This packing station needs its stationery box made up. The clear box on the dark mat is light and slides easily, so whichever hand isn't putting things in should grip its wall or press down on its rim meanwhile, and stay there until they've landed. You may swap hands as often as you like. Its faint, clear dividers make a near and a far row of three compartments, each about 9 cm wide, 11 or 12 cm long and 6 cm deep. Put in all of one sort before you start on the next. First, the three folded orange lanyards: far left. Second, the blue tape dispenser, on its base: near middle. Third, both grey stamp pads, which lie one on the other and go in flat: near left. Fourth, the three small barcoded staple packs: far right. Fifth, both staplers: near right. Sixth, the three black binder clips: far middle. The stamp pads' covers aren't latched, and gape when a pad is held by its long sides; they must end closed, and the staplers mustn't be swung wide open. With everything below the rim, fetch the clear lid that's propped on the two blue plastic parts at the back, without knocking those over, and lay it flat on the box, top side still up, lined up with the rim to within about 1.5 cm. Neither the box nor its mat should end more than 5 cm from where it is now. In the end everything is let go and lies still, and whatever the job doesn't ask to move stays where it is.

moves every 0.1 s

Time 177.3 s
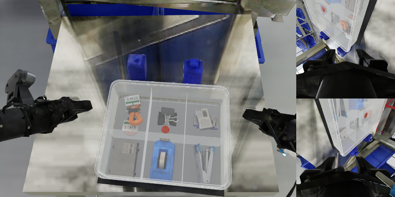C561 R550639312450561561431429515045 L458640320562563547429570500045

done
